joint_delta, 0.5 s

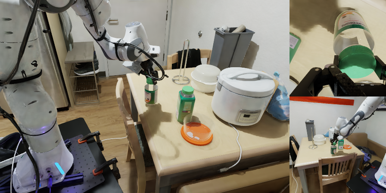R joints 9 7 4 -134 -14 161 21, 582 134 168, 34 1 -94, -5 100 0, 60. Camera 42 -596 680, 46 68 -56, 83 -55 1

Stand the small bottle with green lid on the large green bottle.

R481387492590599294373460
